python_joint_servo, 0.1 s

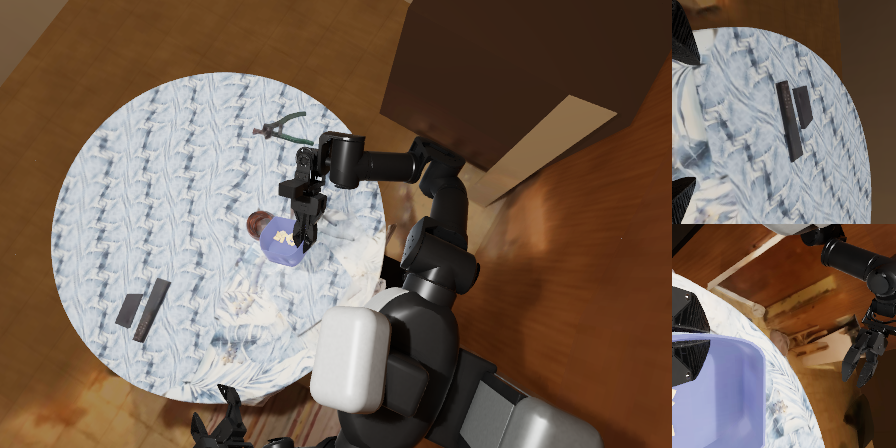R joints -7 -49 3 -125 -26 45 89, 297 -138 269, -24 85 -47, 95 11 -29, 4. L joints 20 10 29 -153 -15 74 -55, 371 346 208, 78 -19 -60, -24 -97 0, 92. Camera 188 -119 1281, 6 -12 -99, -91 -42 0
right.servo_j([-0.128, -0.863, 0.045, -2.175, -0.460, 0.780, 1.550])
right.gripper.move(0.004)
left.servo_j([0.356, 0.168, 0.505, -2.672, -0.255, 1.284, -0.955])
left.gripper.move(0.092)

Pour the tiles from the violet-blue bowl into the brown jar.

right.servo_j([-0.334, -0.721, 0.192, -1.959, -0.504, 0.825, 1.592])
right.gripper.move(0.000)
